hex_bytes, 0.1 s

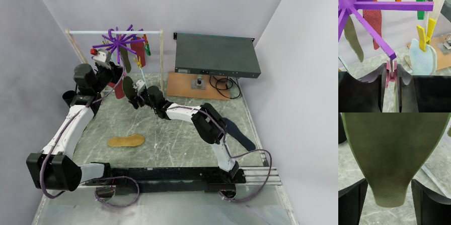R -187 695 528, -84 15 52, 52 -9 85, 63. L -216 503 546, 40 2 92, 92 -1 -40, 14. Camera 856, 2 85 52, 100 -2 0

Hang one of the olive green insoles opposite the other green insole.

85B8057F2800800800BAA800800800800800800FFF
